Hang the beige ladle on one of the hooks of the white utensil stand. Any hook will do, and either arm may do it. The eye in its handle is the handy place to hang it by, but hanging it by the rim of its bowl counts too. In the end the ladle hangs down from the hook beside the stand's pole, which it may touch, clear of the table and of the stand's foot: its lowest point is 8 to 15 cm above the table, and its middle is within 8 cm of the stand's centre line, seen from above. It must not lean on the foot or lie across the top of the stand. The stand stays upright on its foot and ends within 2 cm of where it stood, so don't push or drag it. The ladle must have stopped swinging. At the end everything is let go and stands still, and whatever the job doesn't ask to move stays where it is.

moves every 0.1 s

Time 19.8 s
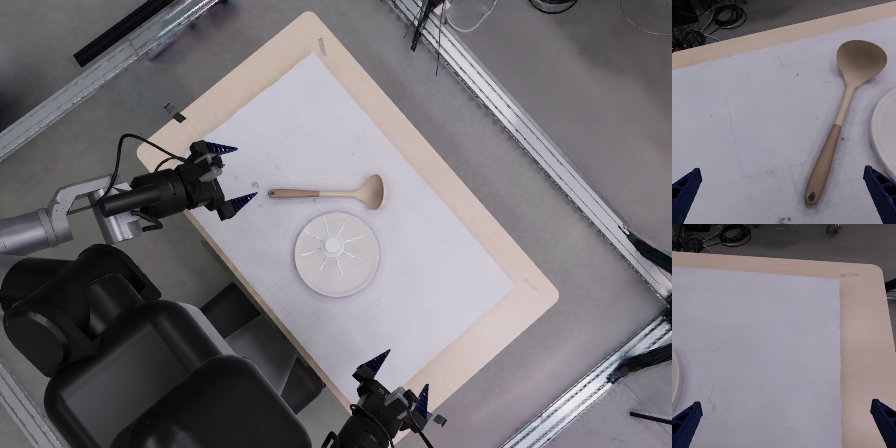C585 R537765197555557561574501433104e456703108 L453766300575556535540502408103e352687250

L501501500502504500500
L501502499504508501500
L501505499507512502500
L503505499509516502500
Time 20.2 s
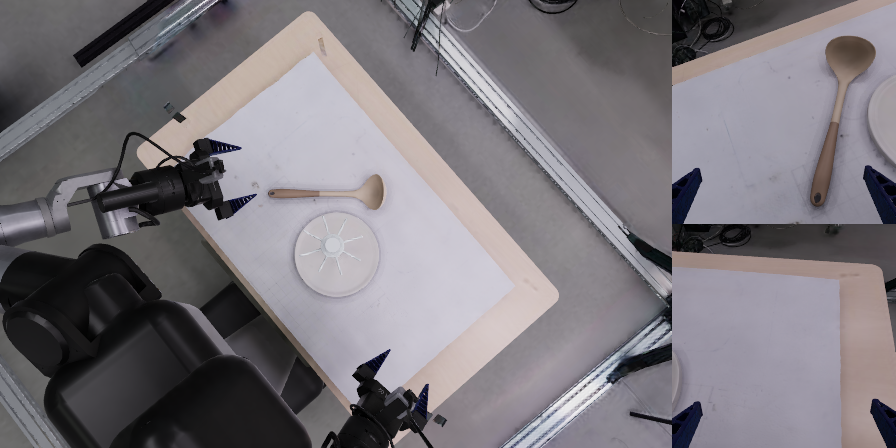C585 R537765197555557561574501433104e456703108 L454766300578555530530508405103e353685256

L502506499509517503500
L502506499508517503500
L502507498508517502500
L502507499509517502500
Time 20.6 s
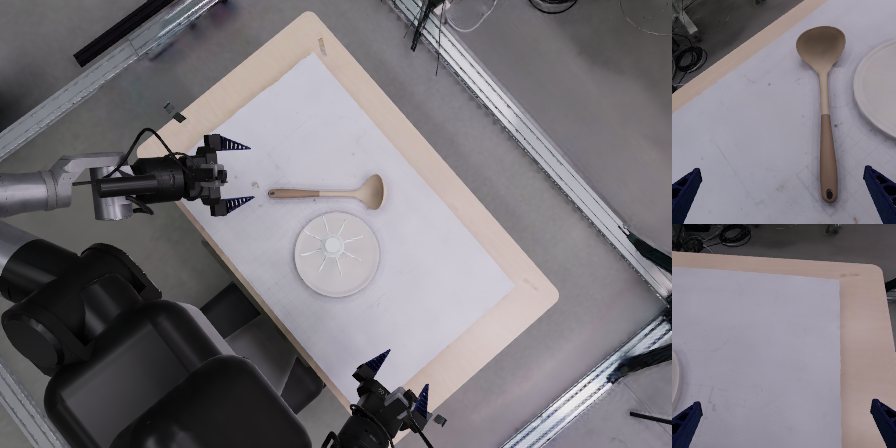C585 R537765197555557561574501433104e456703108 L455768299583554514502523403103e357679271

L502507499509516503500
L503506499509516503500
L503506499509517502500
L503506499509517502500
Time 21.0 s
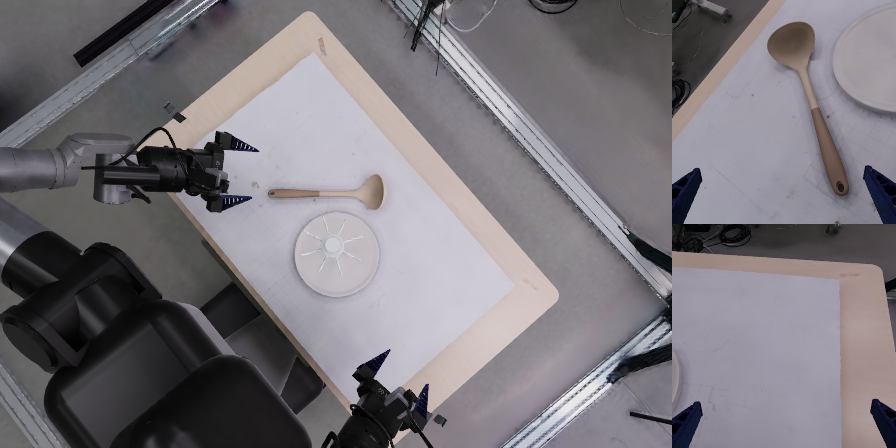C585 R537765197555557561574501433104e456703108 L457771299583556501478535409103e362676281

L502506499509517503500
L503506499509517502500
L503506500509517502500
L503506500509517502500
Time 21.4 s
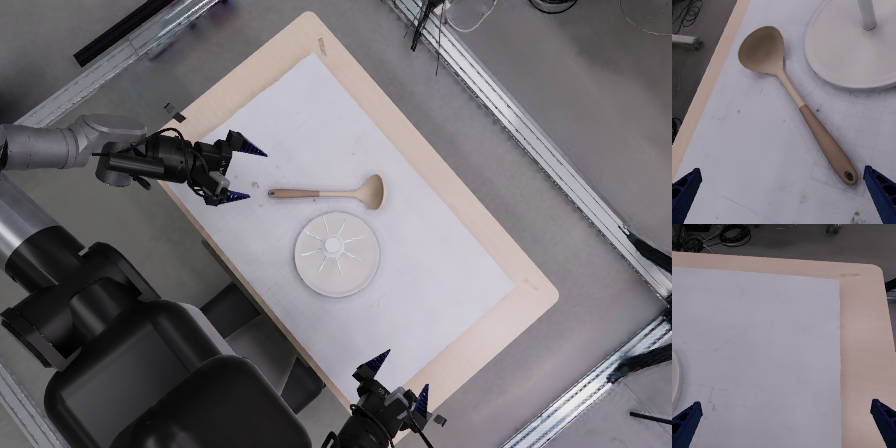C585 R537765197555557561574501433104e456703108 L458773298580559488455546424103e368675288

L503506500509516502500
L503506499509516502500
L503506499509517502500
L503506500509517503500
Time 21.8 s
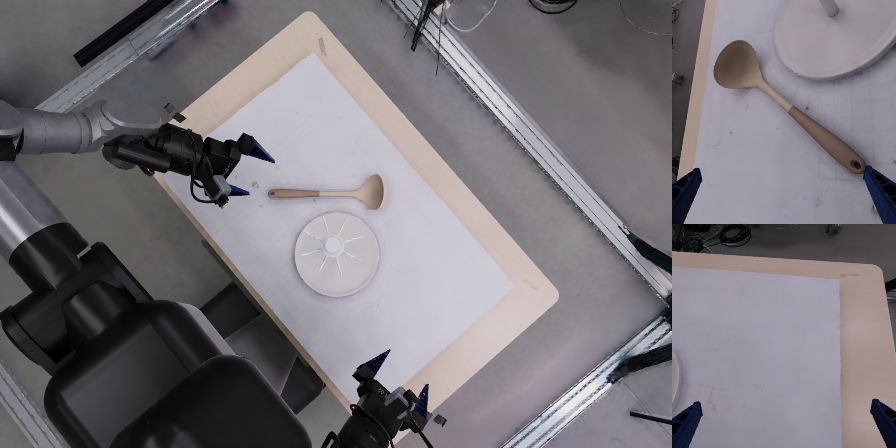C585 R537765197555557561574501433104e456703108 L459776297574564477436553444103e374675294

L503506501509516503500
L504505500509516502500
L504506500508516502500
L504506500508517502500
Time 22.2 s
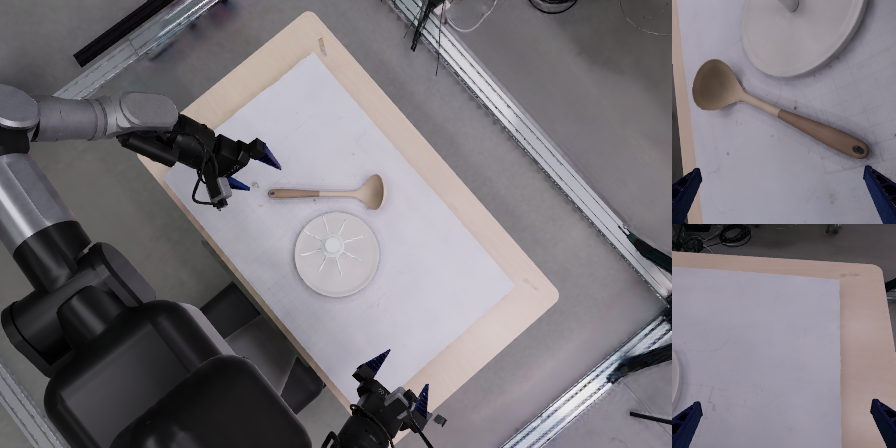C585 R537765197555557561574501433104e456703108 L461778297565570469424557469103e380675298

L504506500509517502500
L504506499509516502500
L504506499508516502500
L504506499508517502500
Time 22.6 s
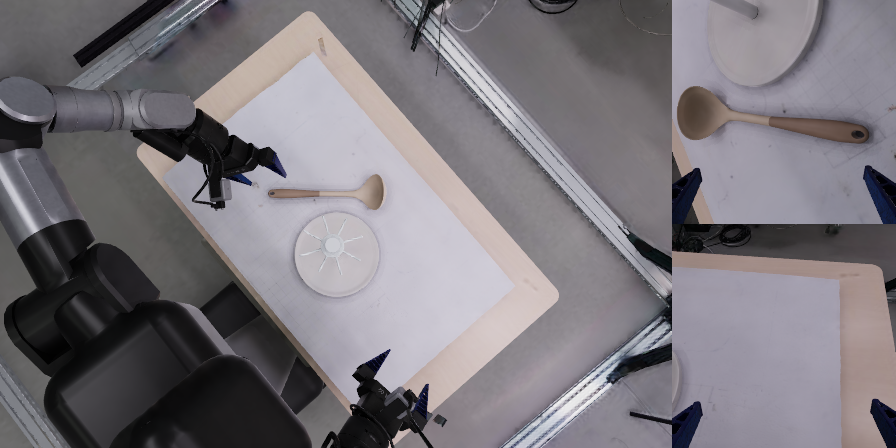C585 R537765197555557561574501433104e456703108 L462781297554576463418557497103e385675301

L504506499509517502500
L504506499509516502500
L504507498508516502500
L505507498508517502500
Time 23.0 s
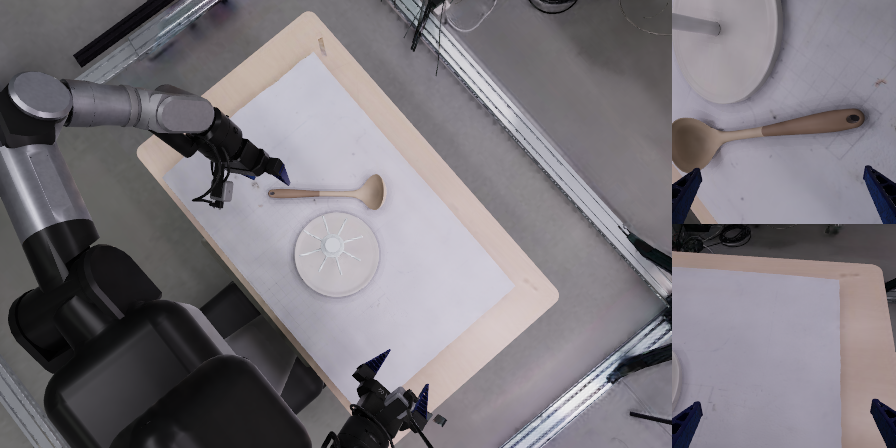C585 R537765197555557561574501433104e456703108 L463784296542583462419553525103e391676303

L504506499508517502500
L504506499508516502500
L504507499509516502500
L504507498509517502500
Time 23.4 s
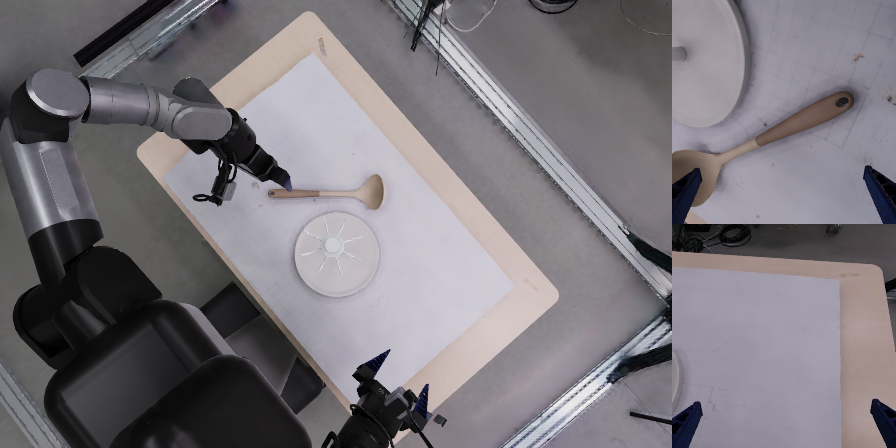C585 R537765197555557561574501433104e456703108 L465786297530589465427545551103e396677305

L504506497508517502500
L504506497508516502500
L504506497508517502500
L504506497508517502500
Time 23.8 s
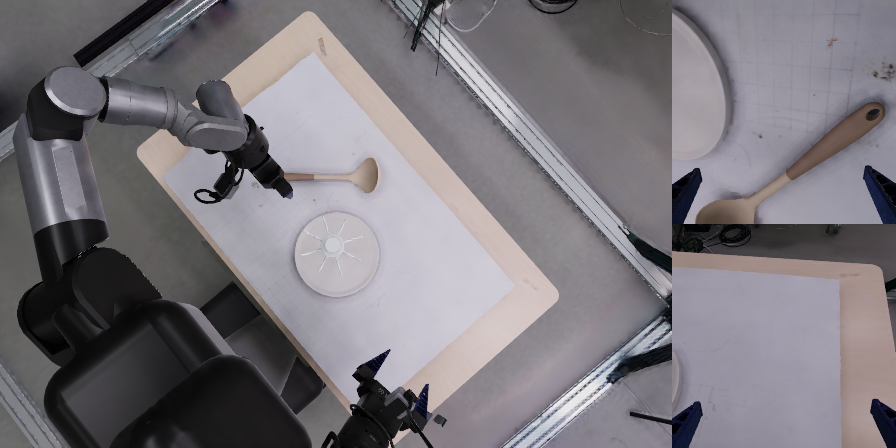C585 R537765197555557561574501433104e456703108 L466789297519594471441535573103e402679306

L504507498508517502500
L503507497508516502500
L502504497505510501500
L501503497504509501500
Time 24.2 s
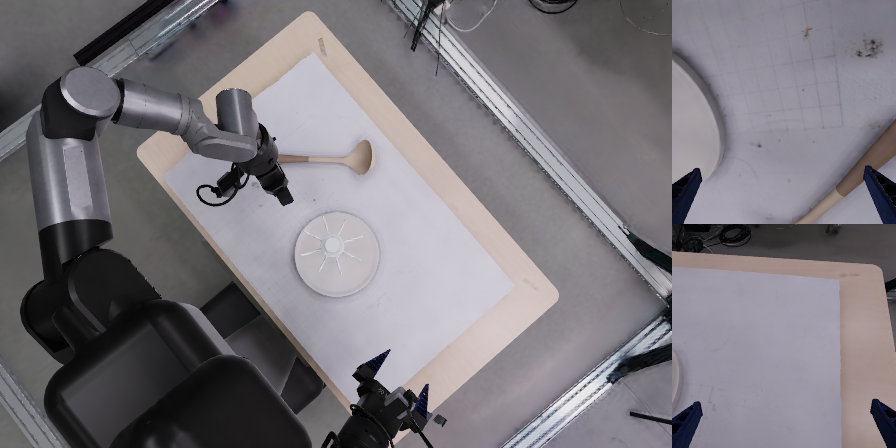C585 R537765197555557561574501433104e456703108 L467791297512597478456525586103e406680307

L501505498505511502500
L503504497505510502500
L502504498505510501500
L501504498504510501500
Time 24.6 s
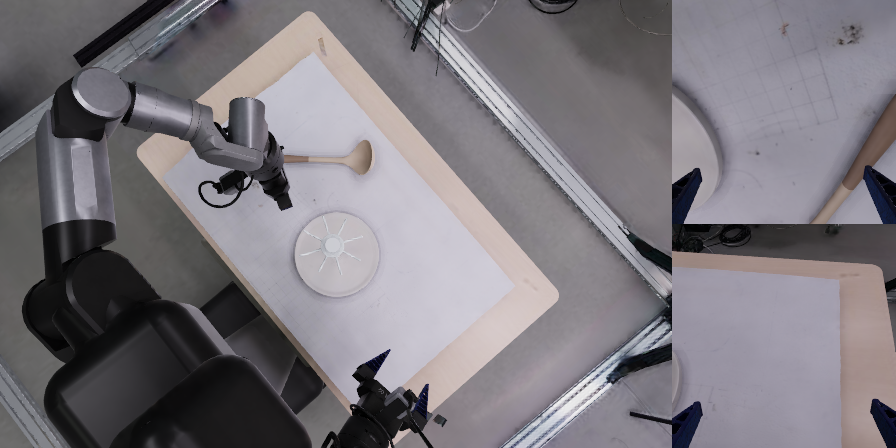C585 R537765197555557561574501433104e456703108 L468793296507598484469518593103e410681307

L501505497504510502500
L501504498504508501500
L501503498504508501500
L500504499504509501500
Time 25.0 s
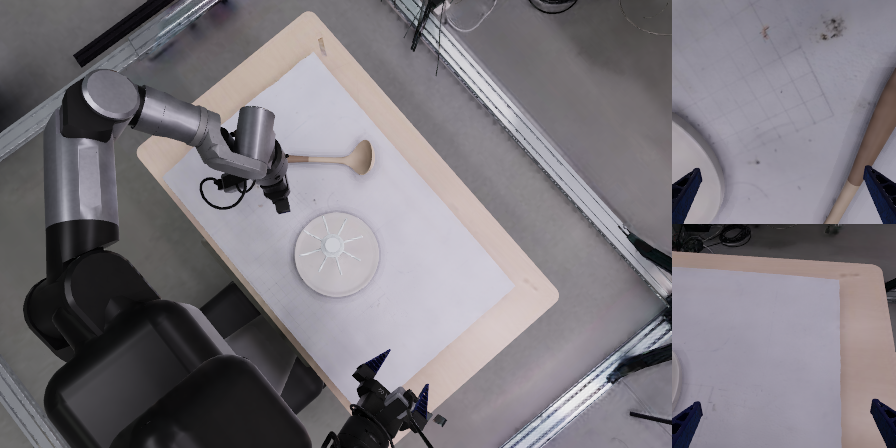C585 R537765197555557561574501433104e456703108 L469795297504599490480511597103e412682307

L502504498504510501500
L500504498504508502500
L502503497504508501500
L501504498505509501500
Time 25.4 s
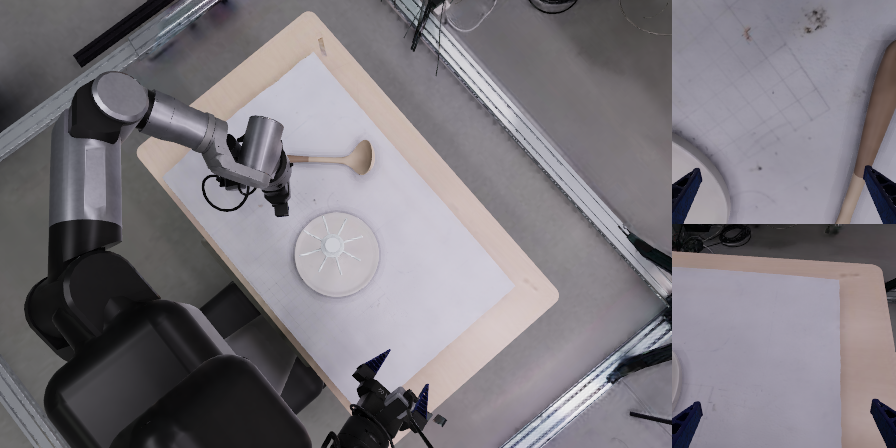C585 R537765197555557561574501433104e456703108 L469796297502600496493504600103e415684307

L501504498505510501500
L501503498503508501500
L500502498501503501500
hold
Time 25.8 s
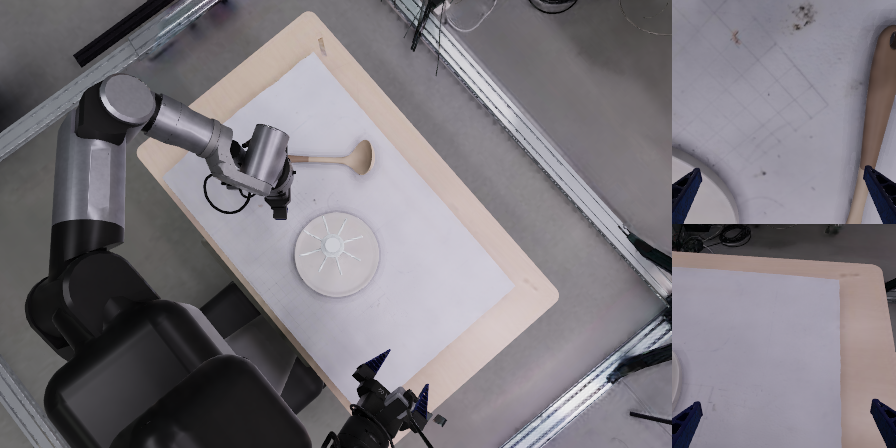C585 R537765197555557561574501433104e456703108 L470797296501600500501500600103e416685307

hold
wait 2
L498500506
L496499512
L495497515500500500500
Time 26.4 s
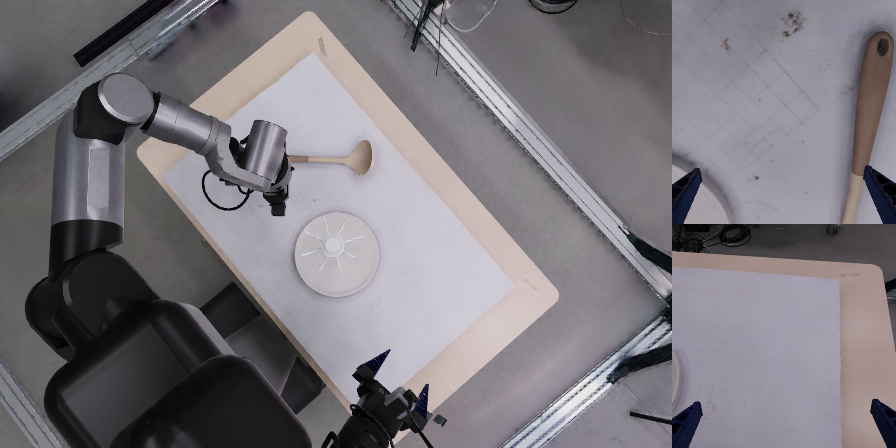C585 R537765197555557561574501433104e456703108 L468797299500600500501500600103e416684307

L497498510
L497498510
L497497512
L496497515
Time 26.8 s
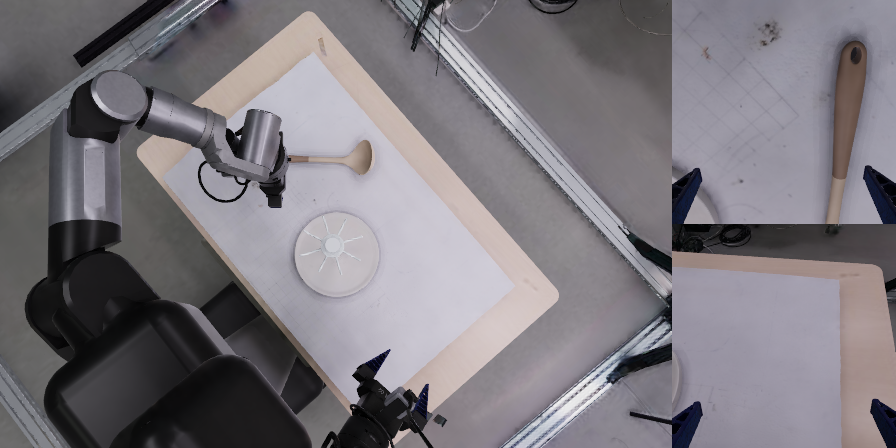C585 R537765197555557561574501433104e456703108 L467796303500600500502500600103e414683307

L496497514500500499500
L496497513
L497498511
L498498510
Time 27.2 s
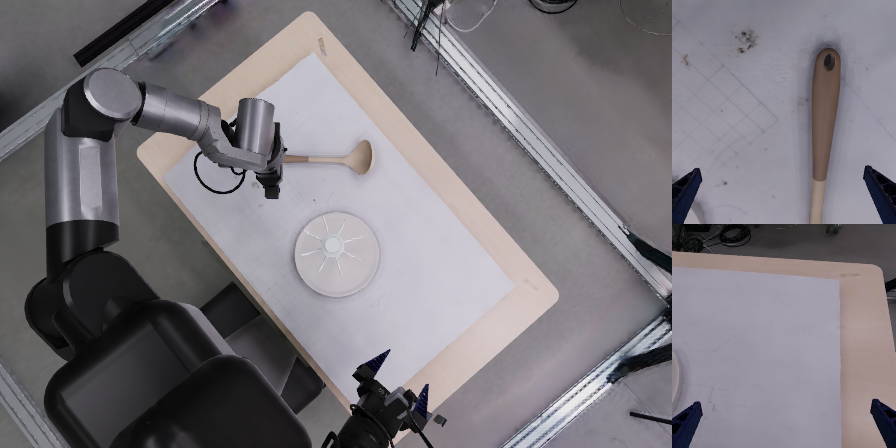C585 R537765197555557561574501433104e456703108 L465795308500600500502500600103e413681307

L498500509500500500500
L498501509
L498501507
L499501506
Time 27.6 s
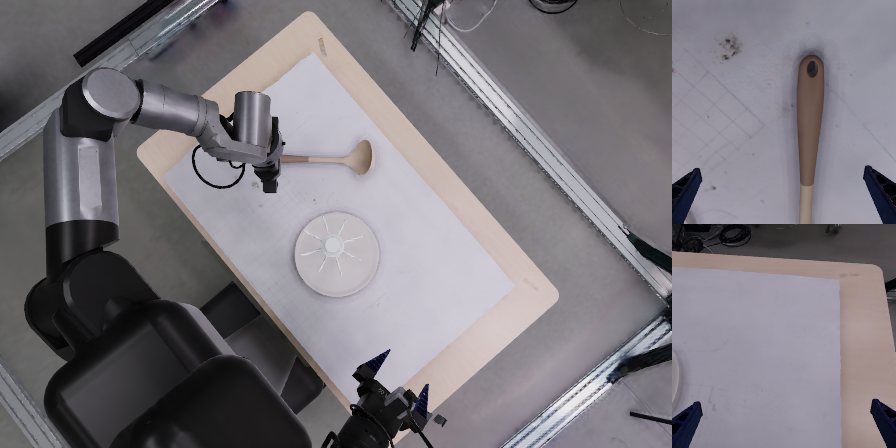C585 R537765197555557561574501433104e456703108 L464796311500600500503500600103e412681307

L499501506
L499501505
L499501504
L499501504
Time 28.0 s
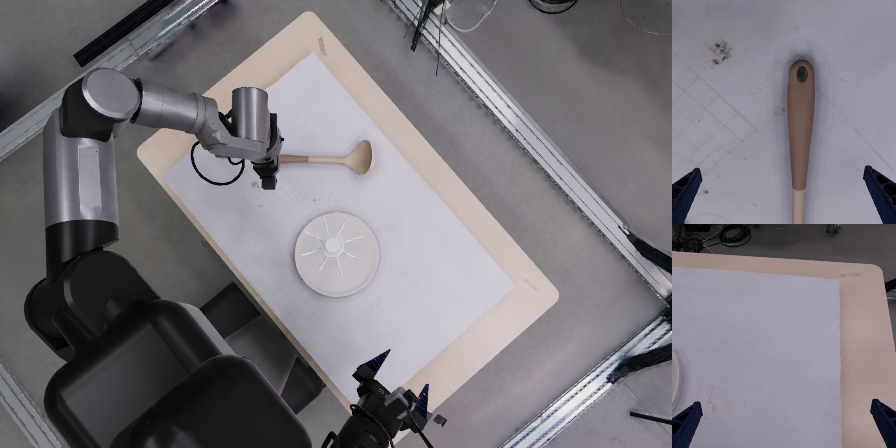C585 R537765197555557561574501433104e456703108 L464796313500600500502500600103e412681307

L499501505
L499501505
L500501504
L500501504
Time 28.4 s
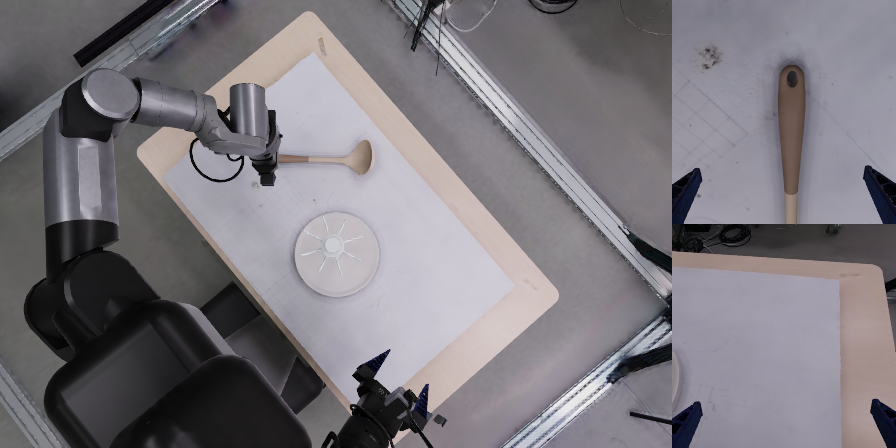C585 R537765197555557561574501433104e456703108 L463797315500600500502500600103e412682307

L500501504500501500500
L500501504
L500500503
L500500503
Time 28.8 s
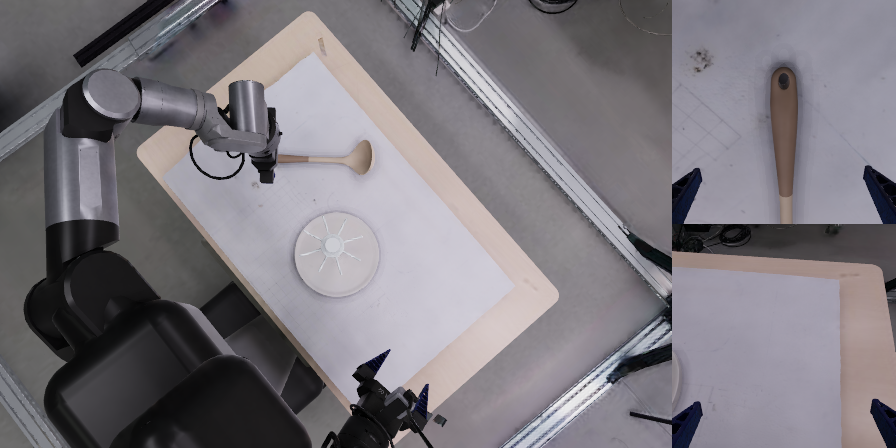C585 R537765197555557561574501433104e456703108 L463797317500600500503500600103e412682307

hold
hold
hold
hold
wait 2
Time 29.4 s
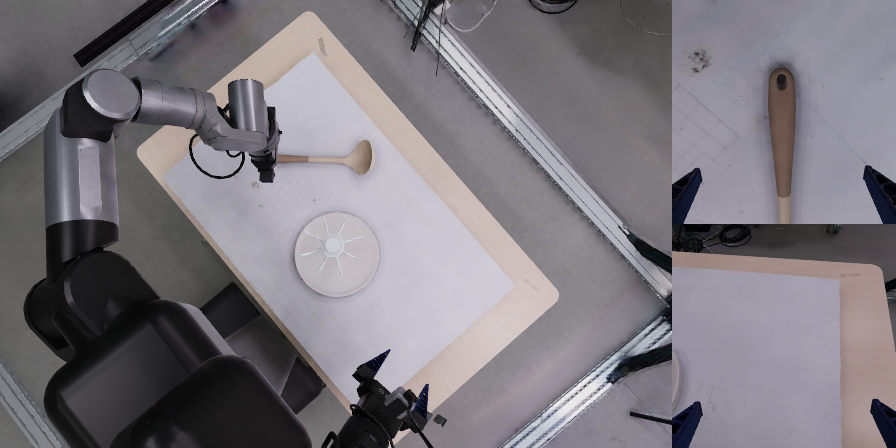C585 R537765197555557561574501433104e456703108 L462797317500600500503500600103e412682307

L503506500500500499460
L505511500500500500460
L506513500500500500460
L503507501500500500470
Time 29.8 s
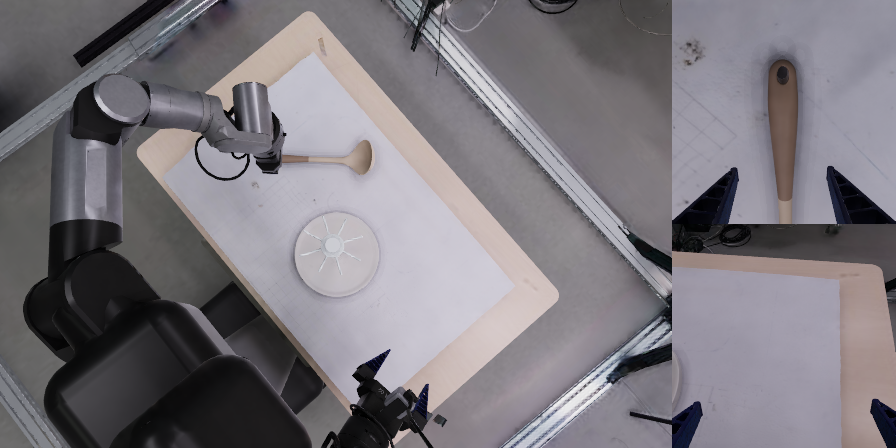C585 R537765197555557561574501433104e456703108 L465801317500600500503500600057e414685306

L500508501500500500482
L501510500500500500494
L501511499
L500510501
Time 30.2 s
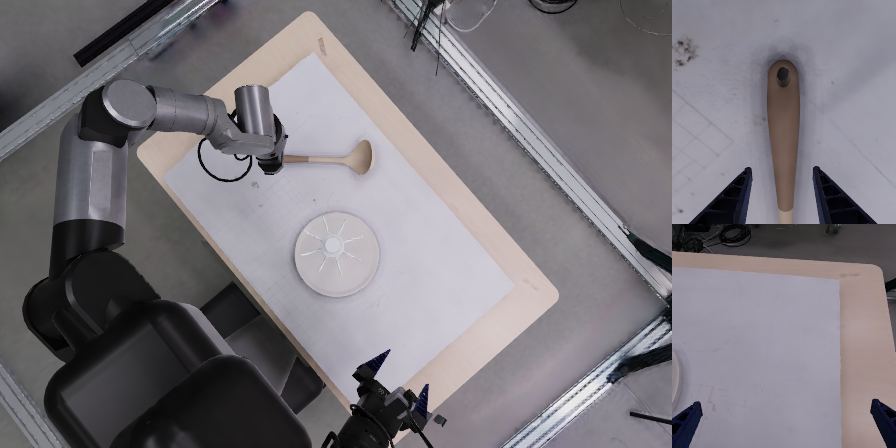C585 R537765197555557561574501433104e456703108 L465805317501600500503500600040e416688305

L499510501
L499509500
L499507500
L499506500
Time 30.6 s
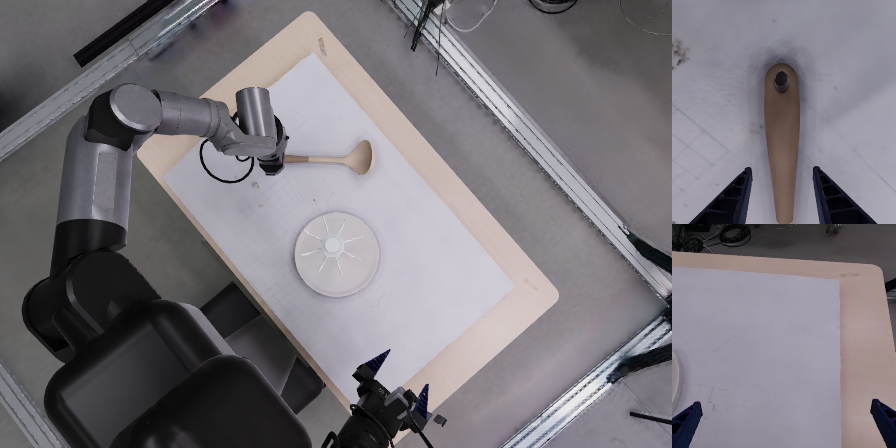C585 R537765197555557561574501433104e456703108 L466808317501600500503500600040e417691304

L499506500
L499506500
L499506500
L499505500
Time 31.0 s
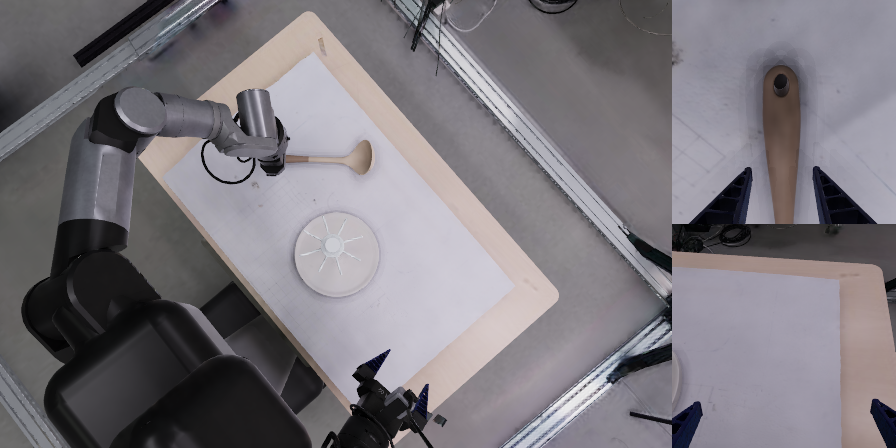C585 R537765197555557561574501433104e456703108 L466810317501600500503500600040e418692304

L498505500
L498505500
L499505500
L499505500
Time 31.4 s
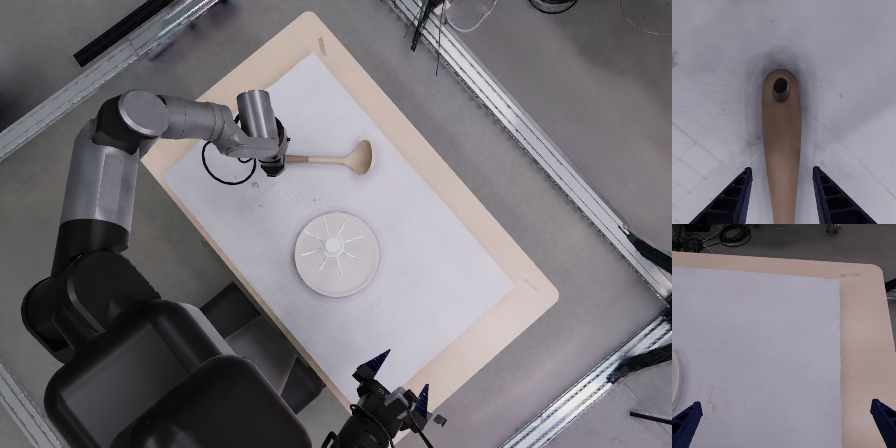C585 R537765197555557561574501433104e456703108 L466812317501600500503500600040e419694303

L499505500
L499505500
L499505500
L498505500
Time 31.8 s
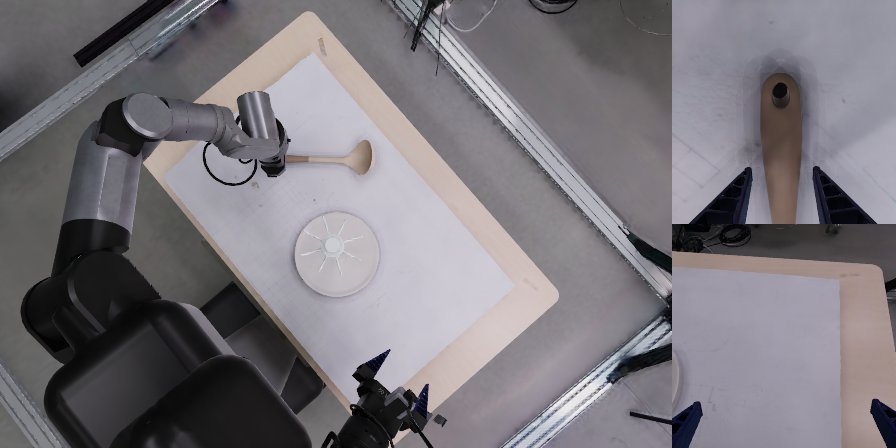C585 R537765197555557561574501433104e456703108 L466814317501600500503500600040e420695302

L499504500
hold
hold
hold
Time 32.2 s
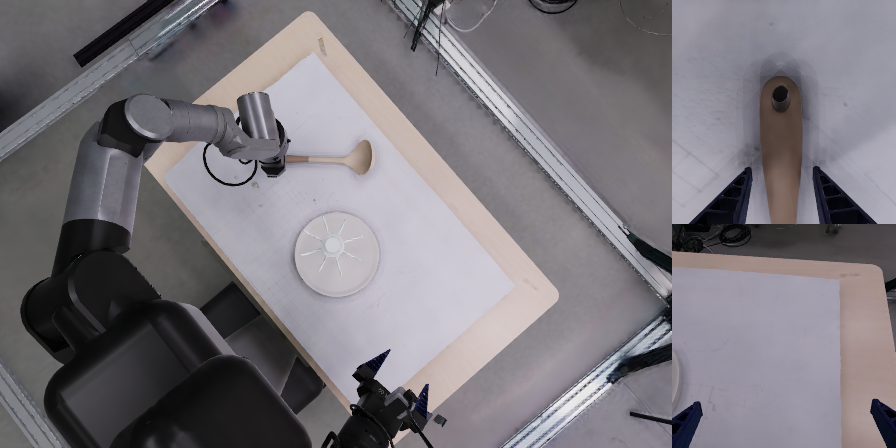C585 R537765197555557561574501433104e456703108 L466815317501600500503500600040e420696302

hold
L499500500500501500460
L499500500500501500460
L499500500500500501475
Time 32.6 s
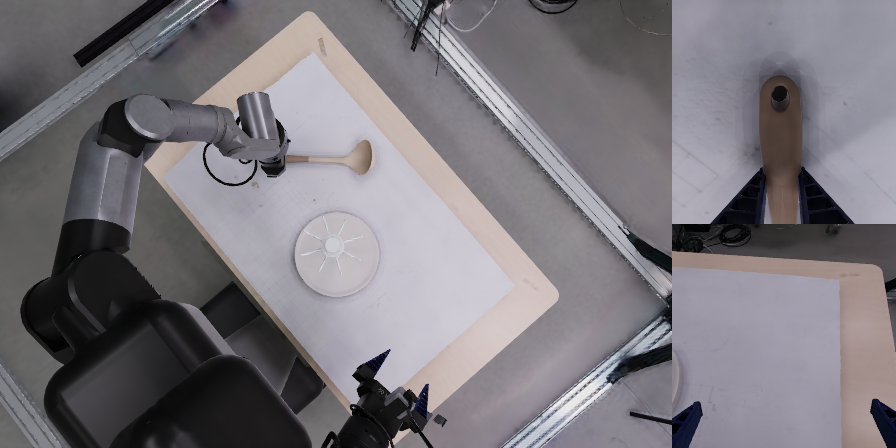C585 R537765197555557561574501433104e456703108 L466815317501600500504500600021e420696302

L499500500500500501479
L500500500500500500479
L500500500500500500479
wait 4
L500490497498497500490
L501480494495494499490
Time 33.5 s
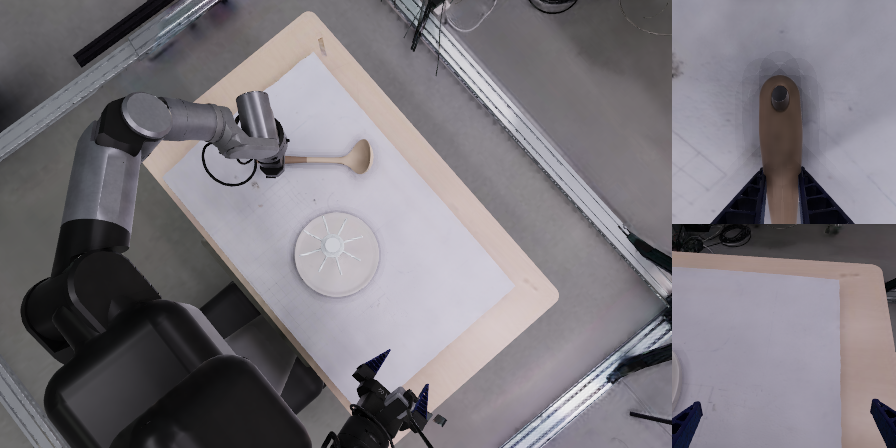C585 R537765197555557561574501433104e456703108 L465813316500600497501503600021e419694303

L505474493492490498490
L506473492490487498490
L505474493489486498490
L504475493489485498490
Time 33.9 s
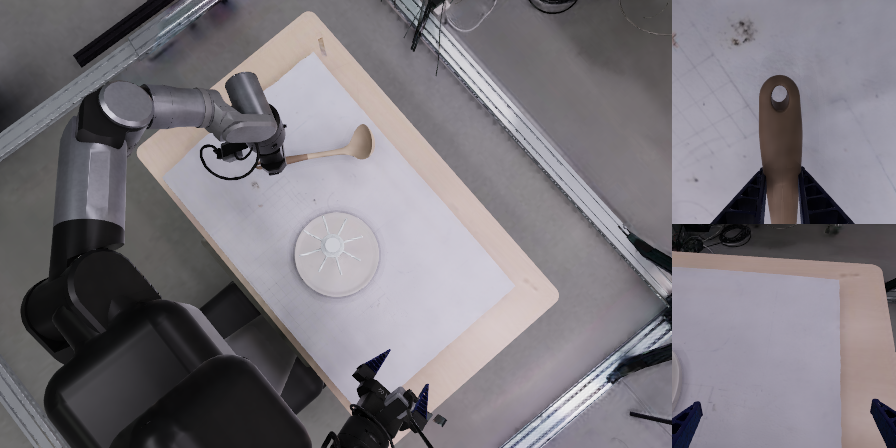C585 R537765197555557561574501433104e456703108 L466802312504598482481518596021e415689305

L503477493489485499490
L503478493489486499490
L503479494489486499490
L502479494489485500490
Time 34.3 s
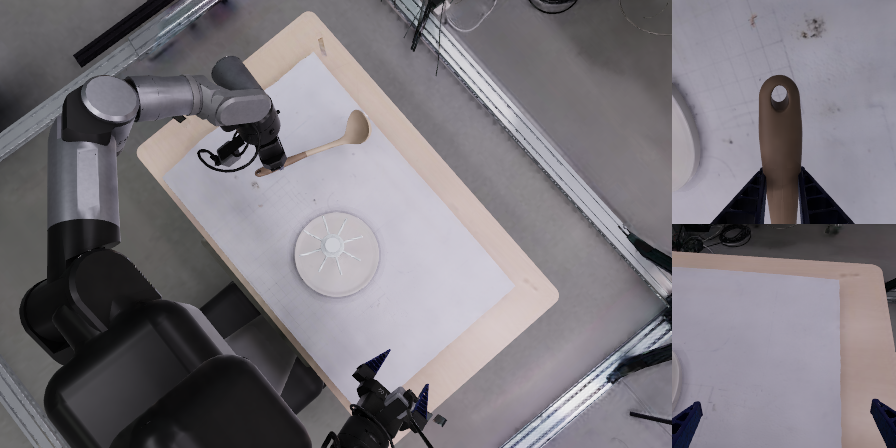C585 R537765197555557561574501433104e456703108 L467793308510594467462535586021e411686306

L502480494489485500490
L502480494489486500490
L502480493489486500490
L502480493489486500490
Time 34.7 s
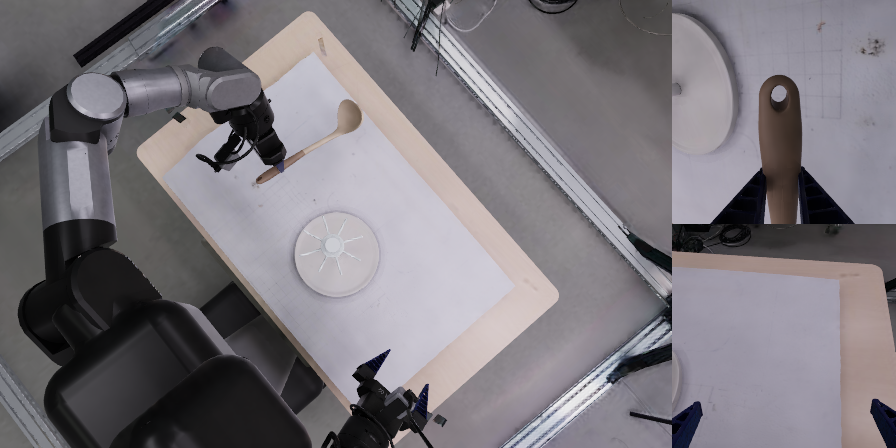C585 R537765197555557561574501433104e456703108 L467785304518587454445548568021e408685306

L501481493488486500490
L502482493488486500490
L502482493489486501490
L502481492489486501490
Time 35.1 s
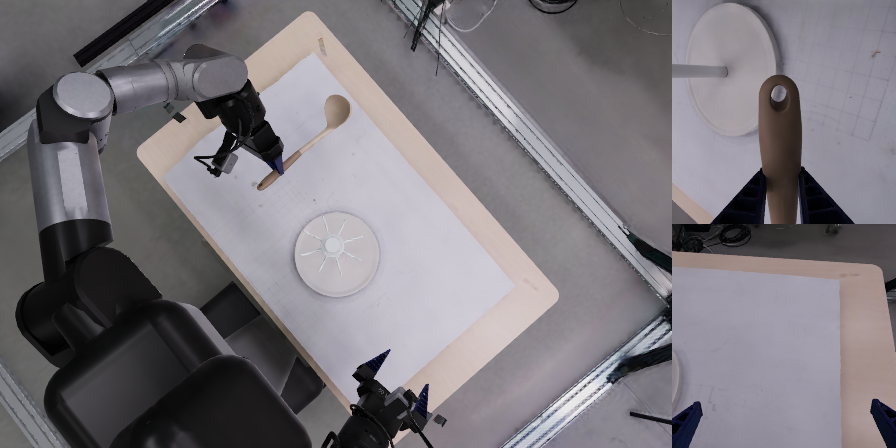C585 R537765197555557561574501433104e456703108 L468777300528578444432557546021e404683306

L502481490488486500490
L502482490487487501490
L502482490487487501490
L502481491488487501490
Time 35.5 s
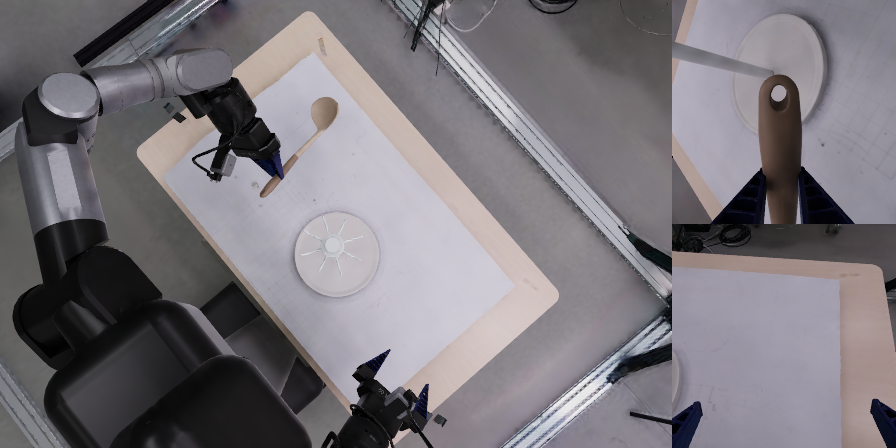C585 R537765197555557561574501433104e456703108 L469769296539567437424563519021e399682305

L501482490488487501490
L503482490487487501490
L502482490487488501490
L503482489487488501490
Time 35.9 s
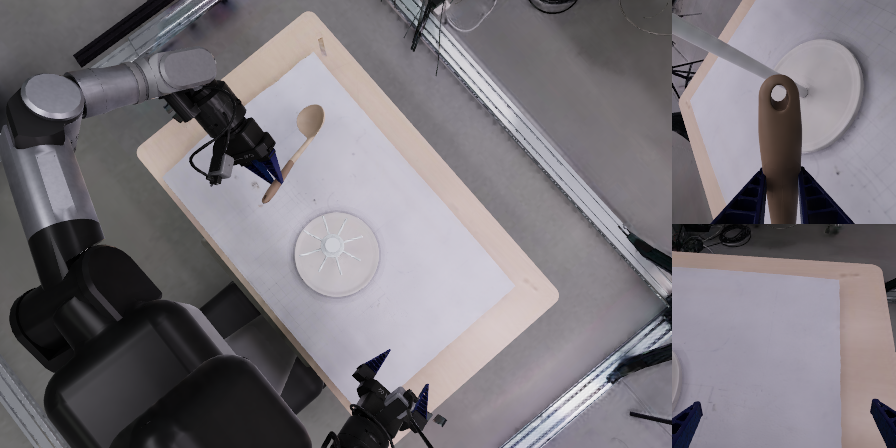C585 R537765197555557561574501433104e456703108 L470762291551555433422562492021e394680304

L503482489487488501490
L503482488487489501490
L503481489486489501490
L503481488486489501490
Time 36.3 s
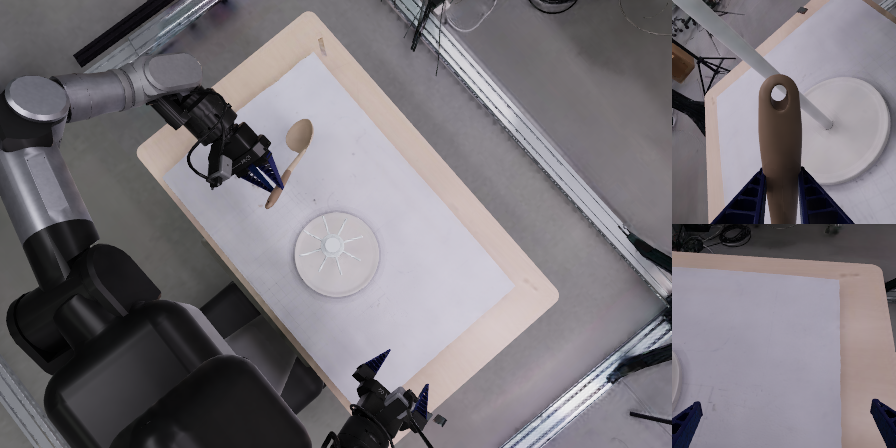C585 R537765197555557561574501433104e456703108 L471754286561542433425556466021e389678302

L503482488486489501490
L503481488485489501490
L504480488485489501490
L504480487485490501490
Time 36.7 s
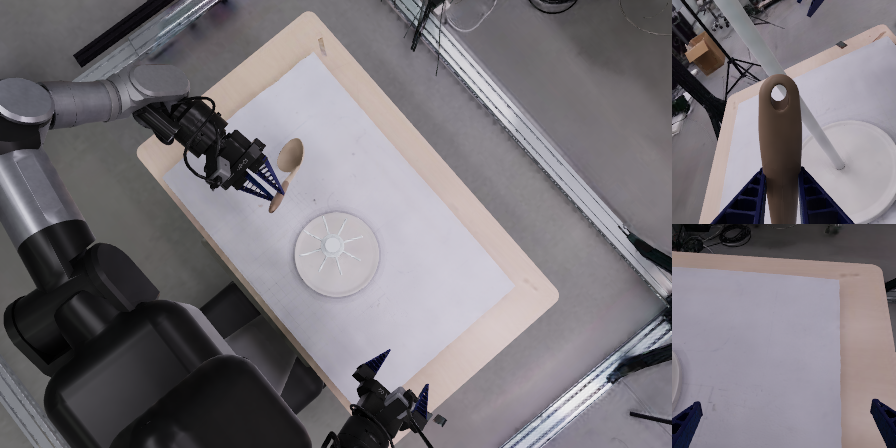C585 R537765197555557561574501433104e456703108 L473746281572528436432544442021e384675300

L504480487485491501490
L504480488485491501490
L505479487484491501490
L505478486484491501490
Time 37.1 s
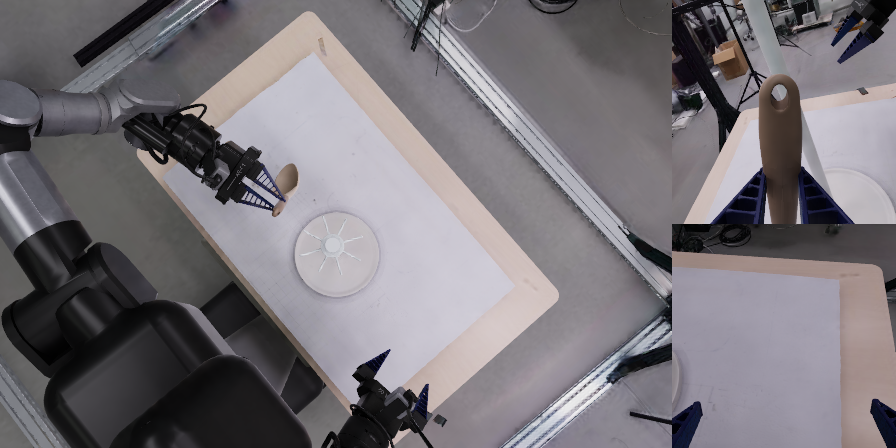C585 R537765197555557561574501433104e456703108 L475737276580515442441528424021e380673298

L506477486484492500490
L506477486483493500490
L507476487483493500490
L507475487483493500490
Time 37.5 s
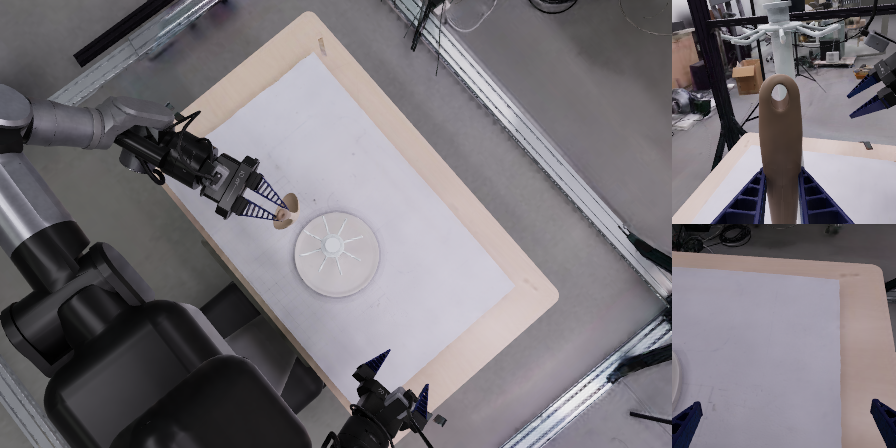C585 R537765197555557561574501433104e456703108 L477727271587502450450507414021e378671297

L504485492490496500490
L501496496
hold
hold
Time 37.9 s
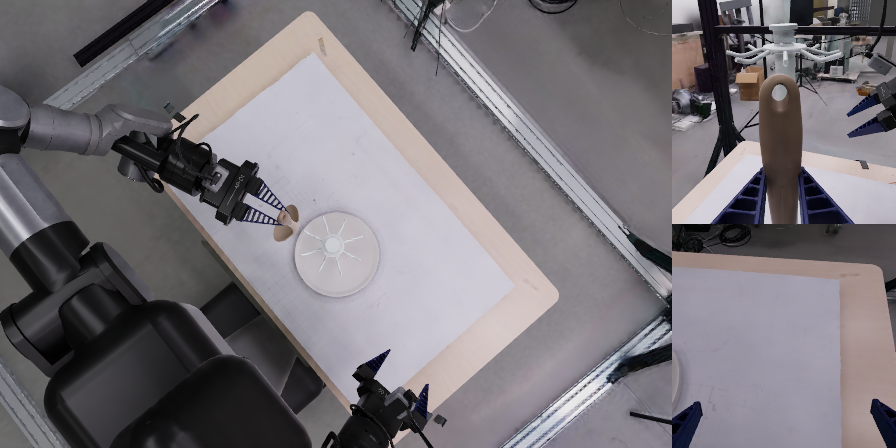C585 R537765197555557561574501433104e456703108 L478725270588499452452502412021e377670296

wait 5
L503499498
L505498496
L506497495
L505497496
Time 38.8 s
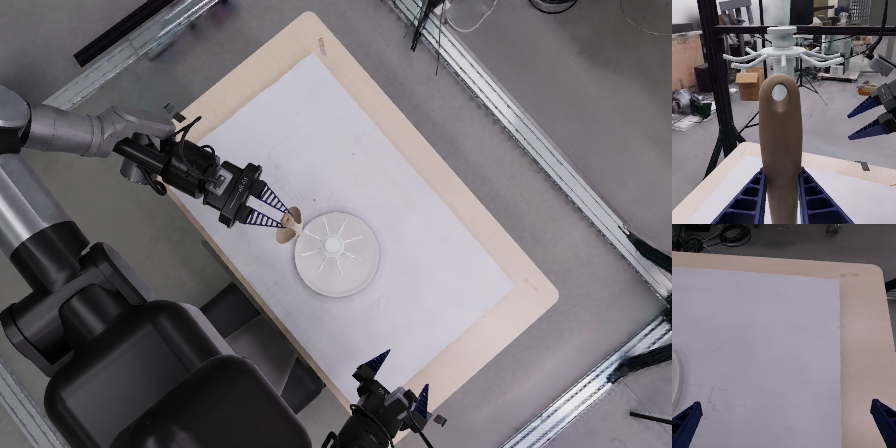C585 R537765197555557561574501433104e456703108 L480725268588500452452502412021e377671296

L505498496500499500490
L505498496
L503498497
L503499498
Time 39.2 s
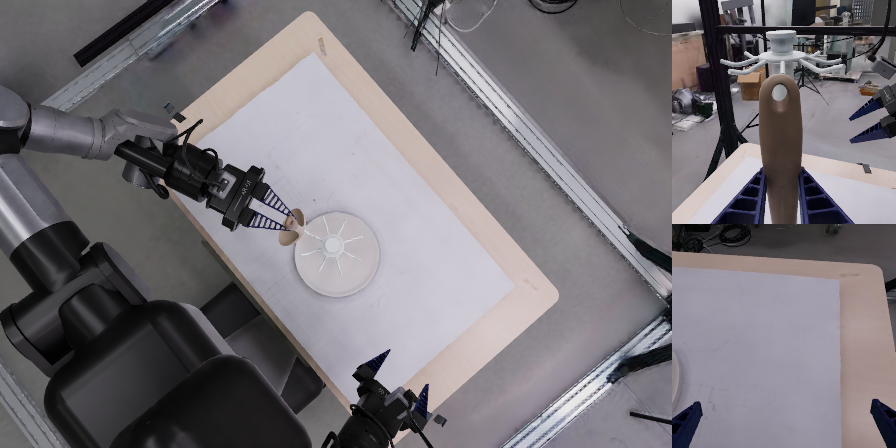C585 R537765197555557561574501433104e456703108 L481724267588500453453502412021e377671296

L504499498
L504499497
L504499497
L505499497
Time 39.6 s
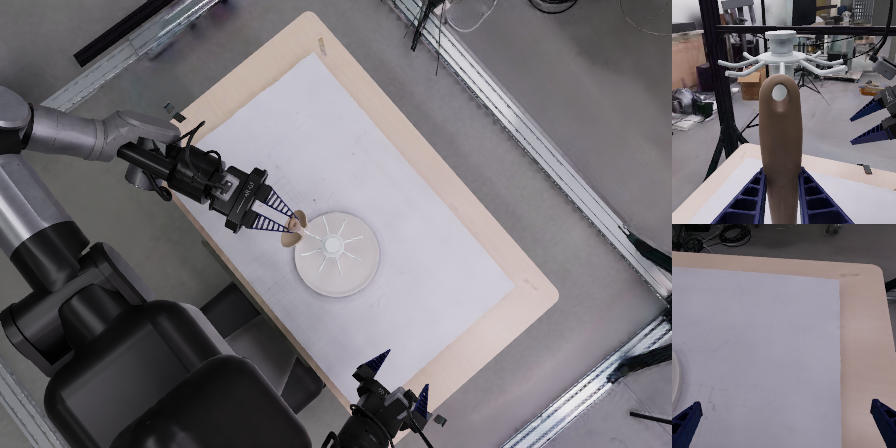C585 R537765197555557561574501433104e456703108 L483724266588500453453502412021e377671296

L505499497
L504498497
L504499497
L504499497
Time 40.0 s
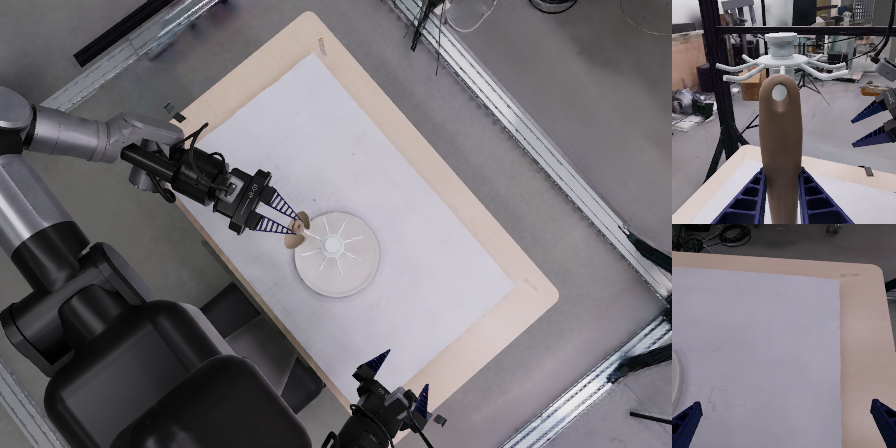C585 R537765197555557561574501433104e456703108 L484724265588500453453502412021e378672297

L503499497
L501499498
hold
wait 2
L503500498
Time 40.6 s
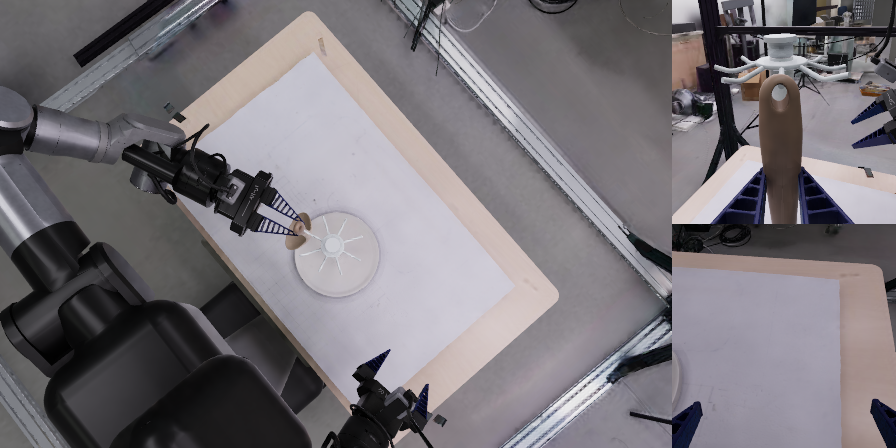C585 R537765197555557561574501433104e456703108 L485724265588500453453502412021e378673297

L505500497
L504499497
L504499497
L505500498
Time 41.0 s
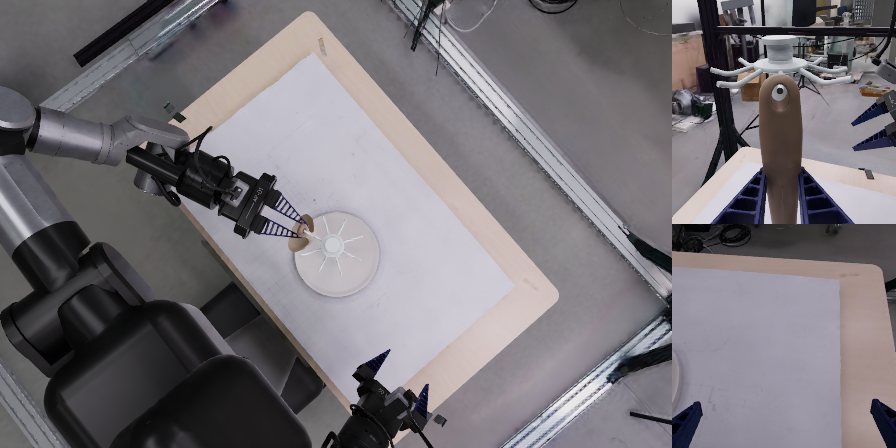C585 R537765197555557561574501433104e456703108 L487724264588500453453502412021e378674297

L505500498
L504500498
L502500498
L503501498
